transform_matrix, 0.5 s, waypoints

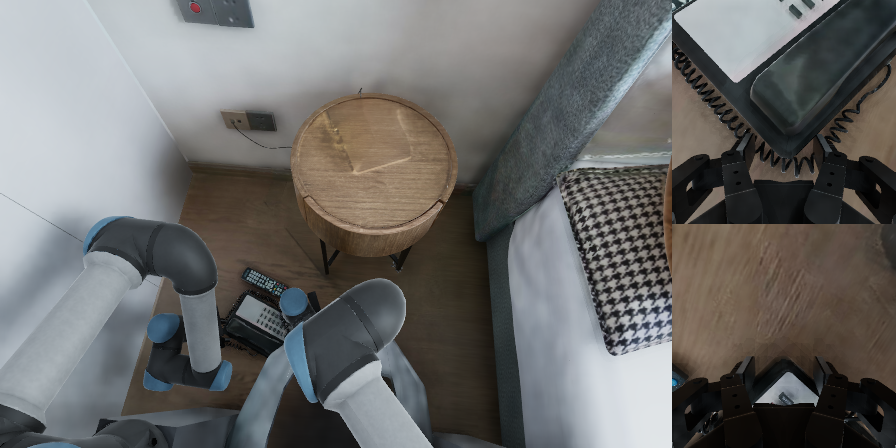R 355 161 47, -4 6 -100, -91 -41 1, 52. L 302 398 60, 14 -30 -94, -91 -42 0, 52. Camera 152 6 1343, 41 4 -91, 10 -100 0
right matrix: 0.409 -0.912 -0.042 0.355 -0.910 -0.411 0.058 0.161 -0.070 0.015 -0.997 0.047; gripper: 0.052
left matrix: 0.398 -0.907 0.135 0.302 -0.856 -0.421 -0.301 0.398 0.330 0.004 -0.944 0.060; gripper: 0.052

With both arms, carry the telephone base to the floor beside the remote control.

right matrix: 0.420 -0.907 -0.032 0.359 -0.904 -0.422 0.076 0.171 -0.083 -0.003 -0.997 0.046
left matrix: 0.394 -0.909 0.137 0.303 -0.854 -0.417 -0.310 0.393 0.339 0.005 -0.941 0.055
